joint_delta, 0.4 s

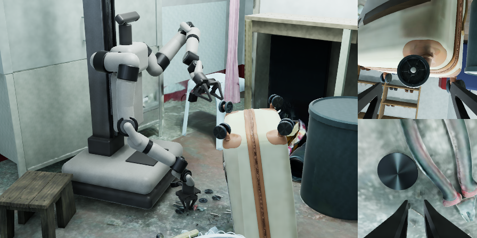R joints -1 19 -28 -69 -96 -31 -51, 340 -132 28, -1 0 -100, 52 85 0, 18. L joints 45 146 92 -142 -24 4 -43, 431 -39 546, 73 -37 -58, 36 92 -15, 80. Camera 881 -1712 1081, -33 88 -34, 94 35 0

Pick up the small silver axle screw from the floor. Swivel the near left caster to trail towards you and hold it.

R498491506514492501507501 L504516494513495505505492
